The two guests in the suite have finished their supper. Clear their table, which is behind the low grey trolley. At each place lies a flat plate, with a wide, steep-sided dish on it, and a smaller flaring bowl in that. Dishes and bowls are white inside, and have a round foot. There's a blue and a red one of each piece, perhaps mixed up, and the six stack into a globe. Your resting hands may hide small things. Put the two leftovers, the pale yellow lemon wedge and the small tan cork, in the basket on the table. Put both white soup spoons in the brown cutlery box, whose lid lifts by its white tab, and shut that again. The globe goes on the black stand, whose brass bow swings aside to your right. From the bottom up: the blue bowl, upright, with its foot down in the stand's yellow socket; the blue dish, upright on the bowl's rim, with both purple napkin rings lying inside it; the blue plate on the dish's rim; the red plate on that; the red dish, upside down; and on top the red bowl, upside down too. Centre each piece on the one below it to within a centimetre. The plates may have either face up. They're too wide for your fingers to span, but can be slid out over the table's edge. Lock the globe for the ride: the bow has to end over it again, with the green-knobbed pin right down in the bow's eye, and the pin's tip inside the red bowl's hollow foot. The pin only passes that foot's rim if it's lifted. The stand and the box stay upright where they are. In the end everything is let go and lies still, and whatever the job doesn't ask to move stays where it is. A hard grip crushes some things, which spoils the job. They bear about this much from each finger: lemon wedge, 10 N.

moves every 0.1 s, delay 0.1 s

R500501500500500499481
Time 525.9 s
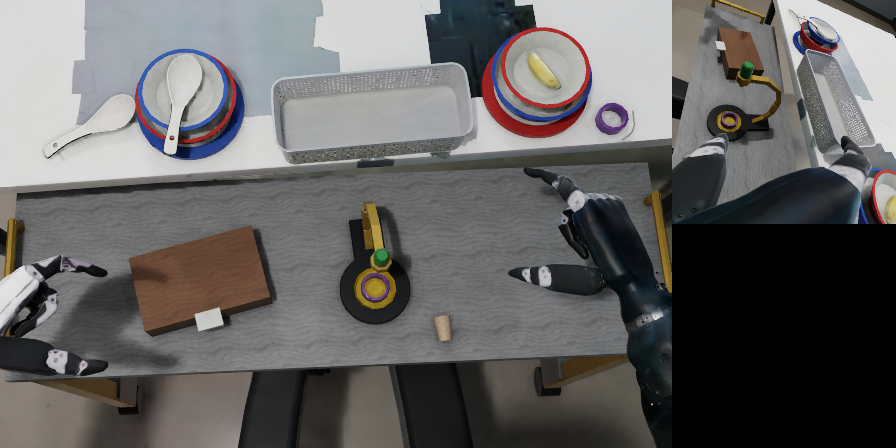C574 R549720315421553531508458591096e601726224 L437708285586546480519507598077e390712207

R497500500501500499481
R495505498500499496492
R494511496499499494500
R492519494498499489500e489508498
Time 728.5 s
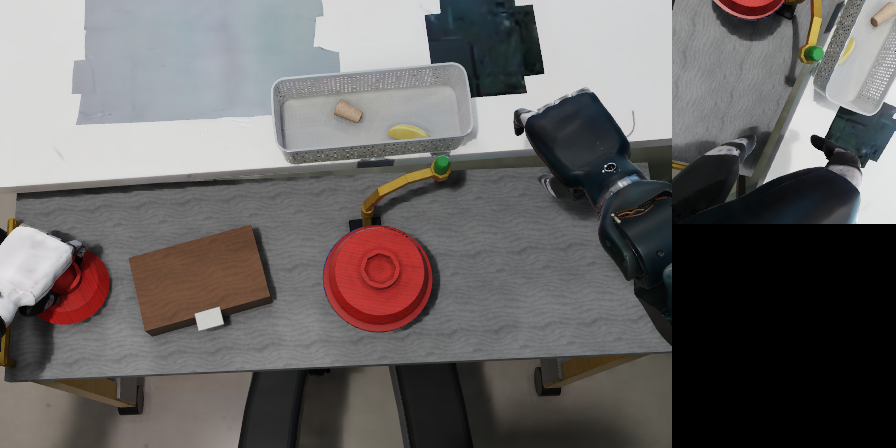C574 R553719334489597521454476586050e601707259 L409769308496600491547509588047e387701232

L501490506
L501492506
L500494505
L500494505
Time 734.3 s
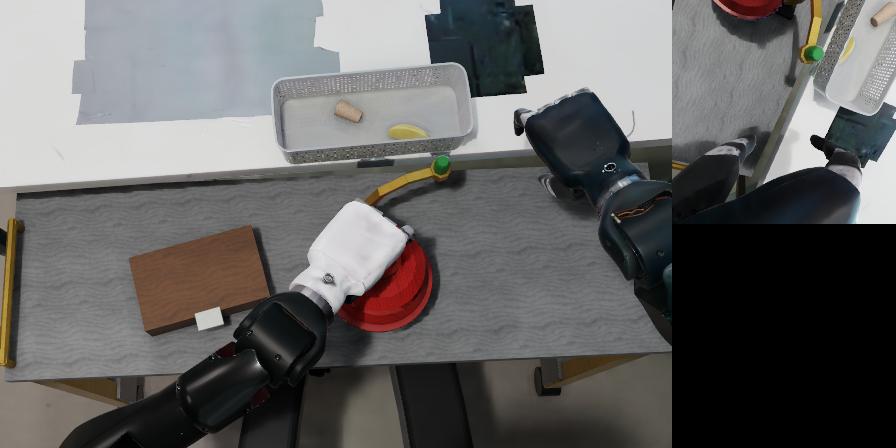C574 R553719334489597521454476586050e601707259 L512741307508600500569495572047e440729250

L501510499496500502490
L500509499
L500508500
L501505500
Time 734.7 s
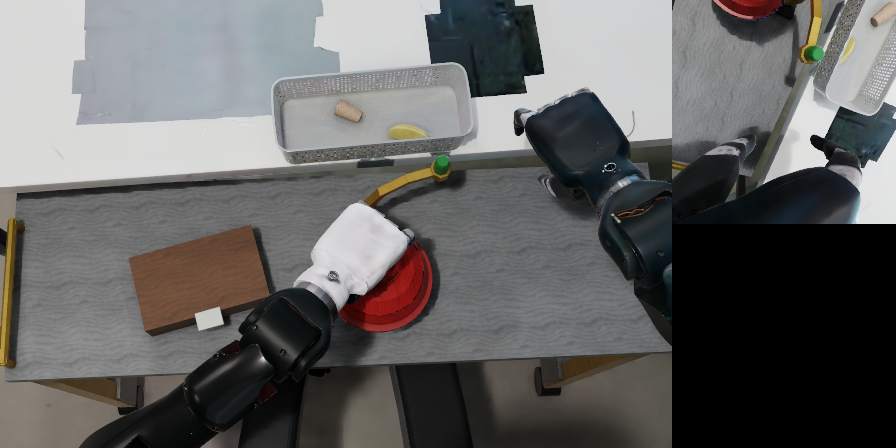C574 R553719334489597521454476586050e601707259 L511745307505600496568500573047e443731249

L501503499e505504494
Le505504495
hold
hold
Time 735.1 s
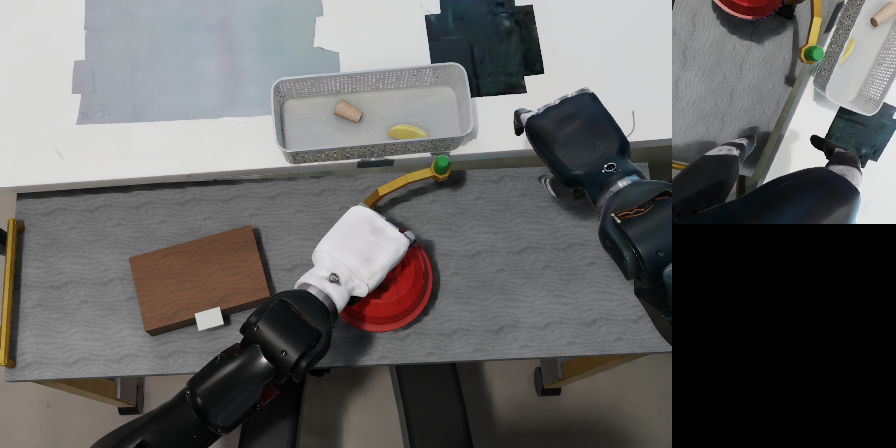C574 R553719334489597521454476586050e601707259 L512746306506600496569499572047e444731247

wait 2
L500502501
L501503502
L501504502
L500500500
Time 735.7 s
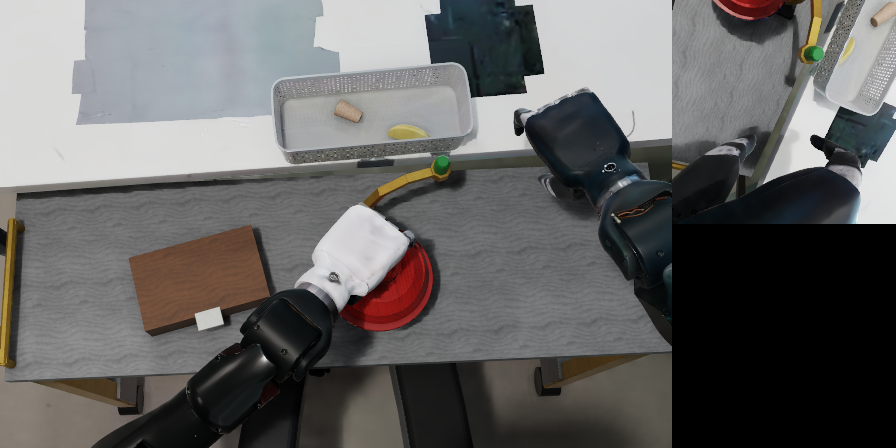C574 R553719334489597521454476586050e601707259 L512746307506600496569498573047e444731247

L500500500
hold
hold
L500500500500500500522
L500500500500500500522
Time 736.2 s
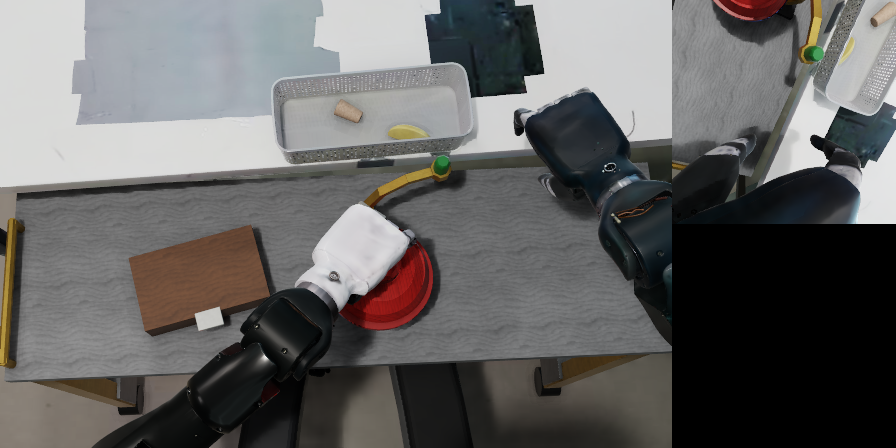C574 R553719334489597521454476586050e601707259 L512746307506600497569498573048e444731247

L501500500500500500517
hold
hold
hold
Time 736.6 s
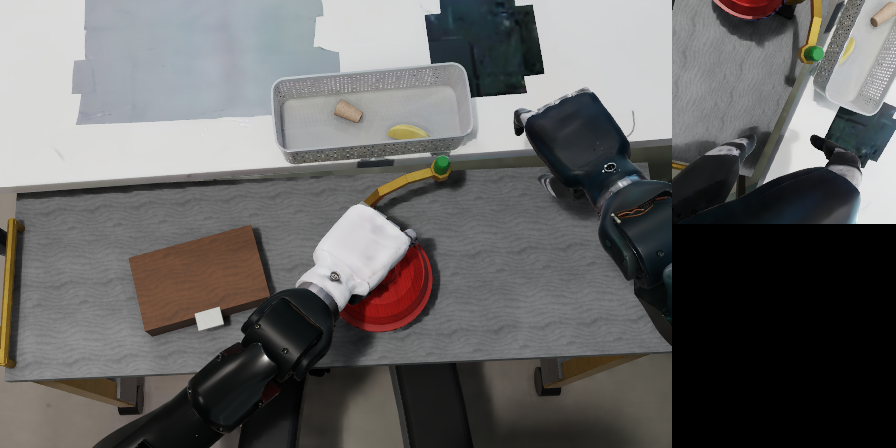C574 R553719334489597521454476586050e601706259 L512746307506600496569498573061e445731247

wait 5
R499500500 L500499500
R498500501 L500497500
R492501501 L500491499
R487501502501499501500 L500485500
R478502503502498501500 L499478501502500498500
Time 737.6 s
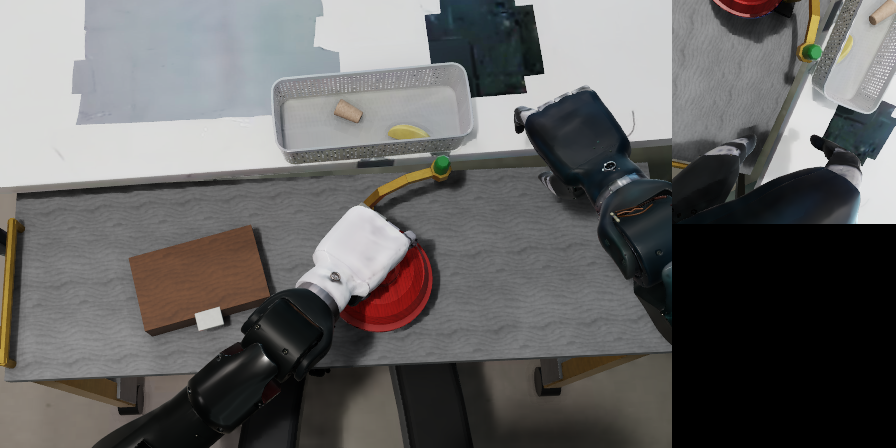C574 R551718335490597522454476585050e599707260 L512744306505600496569500572061e444731248

R471503504502498501500 L497475502
R462505505502497502500 L486479501503497495500
R458507505501497502500e466515510 L475483501505495493500
R461512504499498501496e464516508 L459489499506492491500
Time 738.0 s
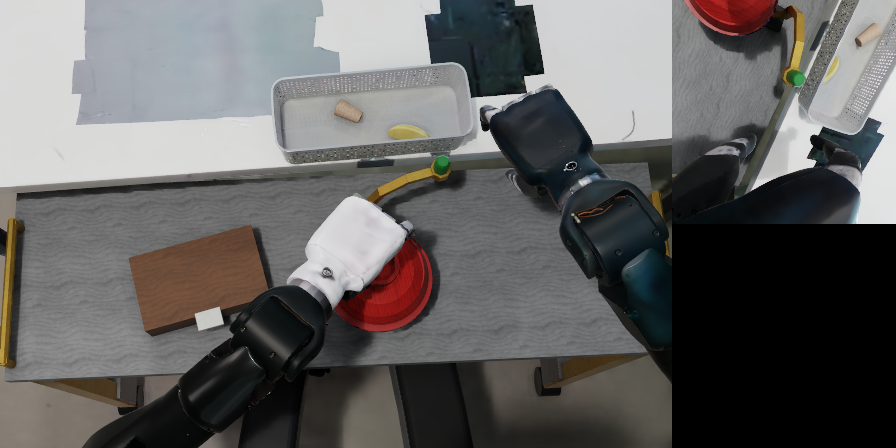C574 R540720337489596525452473583050e592710262 L508736307510599501566493574061e441731246

R463515502498498501500 L452491498507491489500e468512464
R474516501497499500500 L442491498508489490500e465511457
R484514500497500500500 L438490496509487490500
R492509500 L434489496510486492500
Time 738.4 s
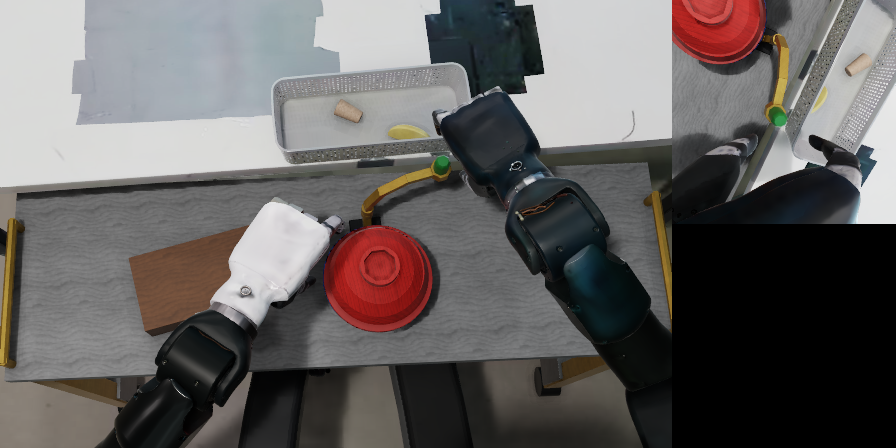C574 R530726337489597522451476584047e583714264 L484730307524595518550472582061e428734231

R497505500e490507498 L433489496510486494500
R499503500e491506498 L432488496510486496500
R497503498 L433488496510486497500
R498505497 L434488496510486499500
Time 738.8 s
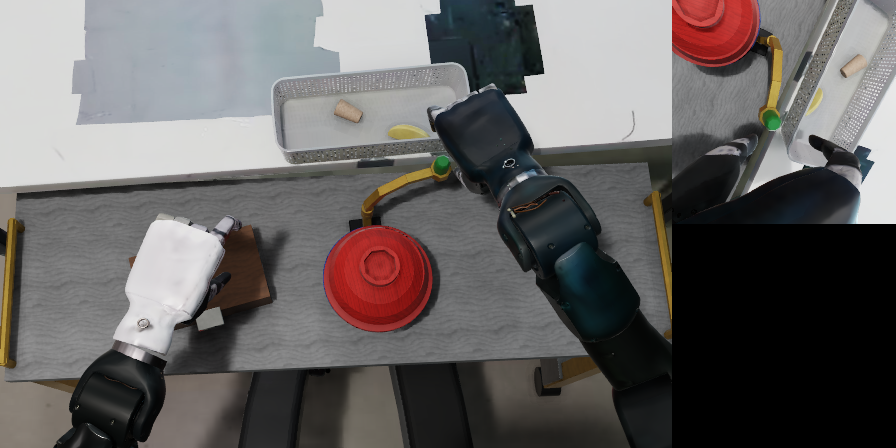C574 R530726338488597523452474584047e581715264 L462725306525590535534458584061e417733218

R500503498 L436489496510487500500
R500503499 L442489496509488501500
L447491496507489502500
L457492497506492502500
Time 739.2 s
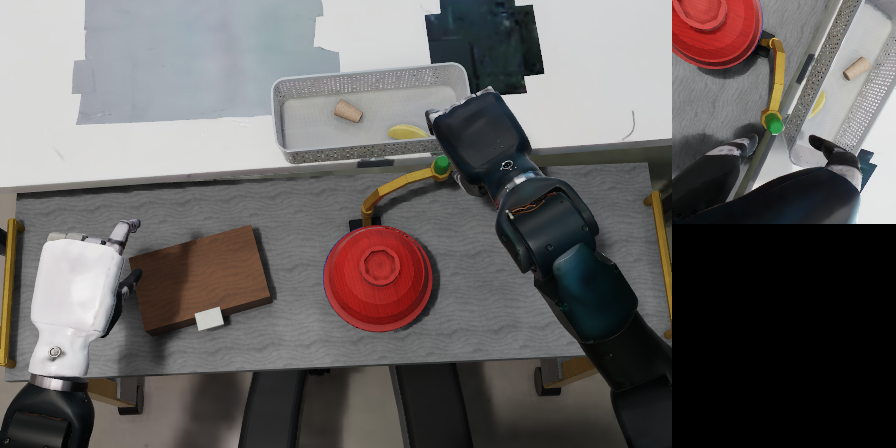C574 R530726338488597522451475584047e580715264 L439720304517585550520447583061e410730207

L463493498505493502500
L473495498503495501500
Re495503499 L480497499503496501500
Re495503499 L489498499
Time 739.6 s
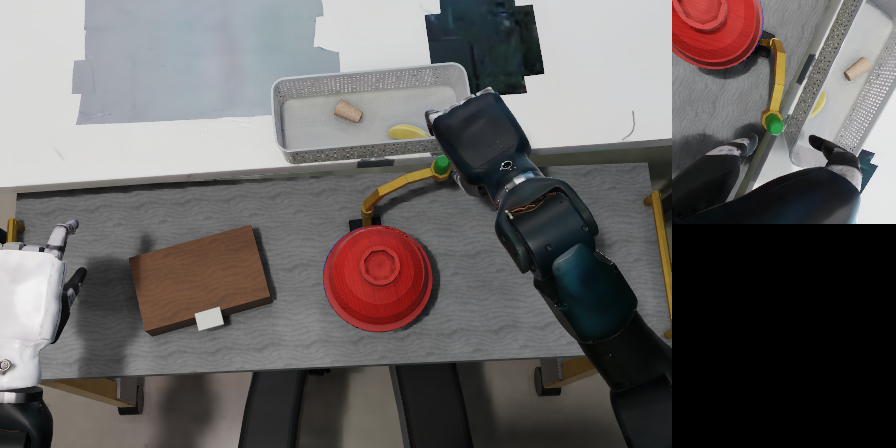C574 R530726338489597522451475584047e580715264 L427718304511582556514443581061e407728202

L494499499
L498499499
hold
hold
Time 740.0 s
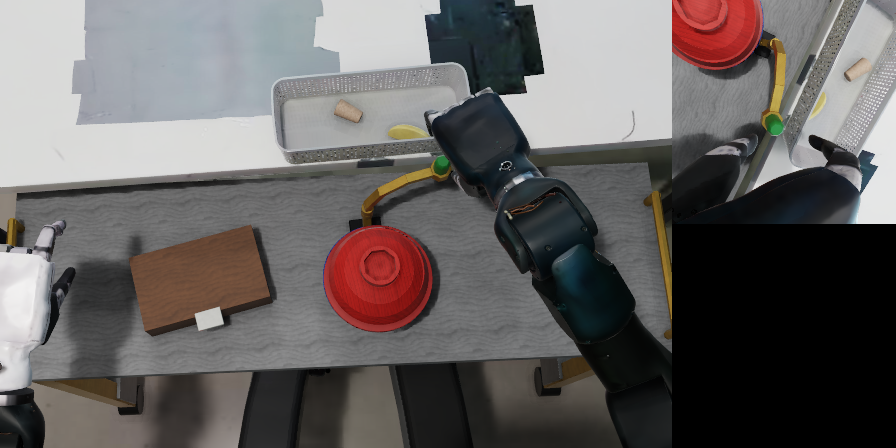C574 R530726338489597522451475584047e579716263 L426718303510582556514443581061e406728202

hold
R500501500
R501502500
R500508500500501500500
R500514501
R499518500
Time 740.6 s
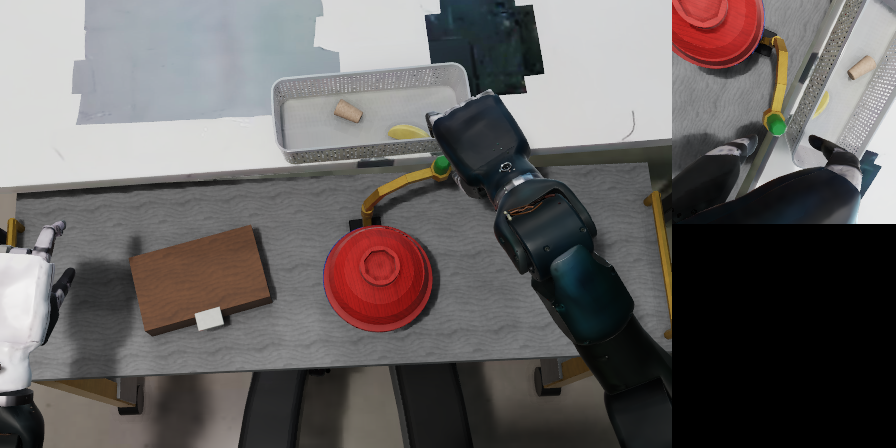C574 R530729338489597522452475584047e579717262 L426718303510582557514443581061e406728201

R499519499
R499515499
R499512499
R499506500
